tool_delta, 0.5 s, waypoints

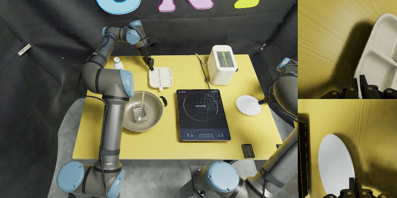R 666 976 565, -75 64 -13, 64 77 10, 3. L -4 956 836, 33 85 -41, 46 -52 -72, 8. Camera 999, -2 85 53, 100 2 0

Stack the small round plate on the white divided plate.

R500500500501500500497 L499496507500500500492
